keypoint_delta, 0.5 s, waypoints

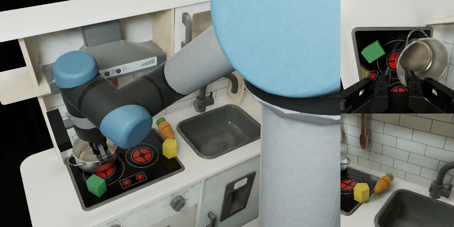R -171 558 535, -2 97 23, -46 -21 86, 26. Camera 641, 0 63 78, 100 0 0

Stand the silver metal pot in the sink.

R499528508504501496499500503
